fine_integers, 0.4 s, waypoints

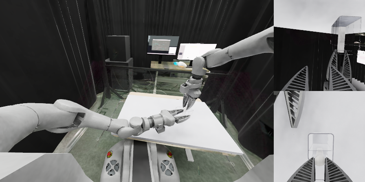R 309 -351 110, 0 0 -100, 94 33 0, 23. L 208 -287 140, 32 -95 -2, 94 32 -5, 48. Base. Camera -243 26 570, 87 0 -50, 0 -100 0
30931,-35084,10957,-18101,-25634,-54,2332,20758,-28717,13978,9487,13957,-9889,4850,0,0,0

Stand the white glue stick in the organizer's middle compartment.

30999,-35224,10540,-18251,-25646,42,1263,21006,-28664,14185,9664,13686,-9508,4996,-93,-80,-14
